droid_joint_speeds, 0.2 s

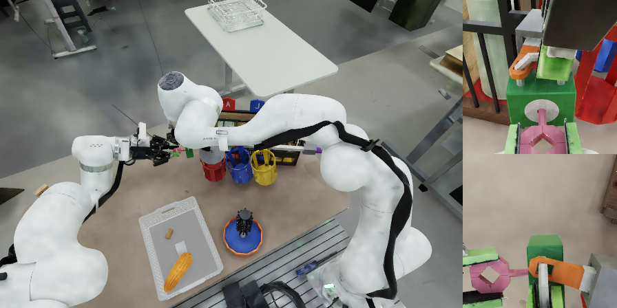R joints -4 33 46 -78 -32 106 61, 638 -77 182, 16 -5 -99, -27 -96 0, 7. L joints -13 48 -6 -68 -71 101 115, 661 -33 146, -23 -92 -31, -97 25 0, 32. Camera 21 49 943, 53 -27 -80, -45 -89 0

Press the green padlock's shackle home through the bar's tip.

[0.00, 0.00, 0.00, 0.00, 0.00, 0.00, 0.00, 1.00, 0.00, 0.00, 0.01, -0.01, 0.00, -0.01, 0.01, 0.35]
